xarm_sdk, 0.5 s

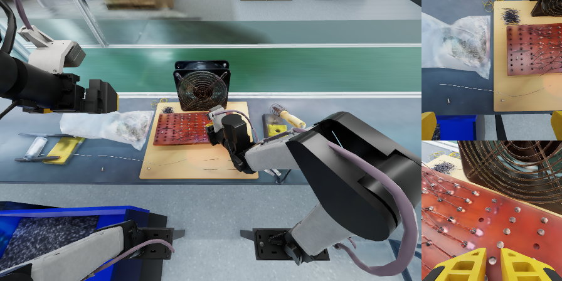R 393 8 61, 77 47 -43, 52 -86 0, 11. L 277 278 303, 46 -1 -89, 0 -100 1, 94. Camera 45 4 550, 50 1 -87, 1 -100 -1
right.set_servo_cartesian([393.0, 8.3, 61.5, -179.7, -64.7, 30.9])
right.set_gripper_position(97)
left.set_servo_cartesian([277.4, 277.6, 303.1, 179.6, -27.6, 0.2])
left.set_gripper_position(850)

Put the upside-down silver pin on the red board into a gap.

right.set_servo_cartesian([408.3, 0.1, 121.1, -187.5, -69.1, 41.8])
right.set_gripper_position(161)
left.set_servo_cartesian([277.5, 277.6, 303.3, 179.6, -27.7, 0.2])
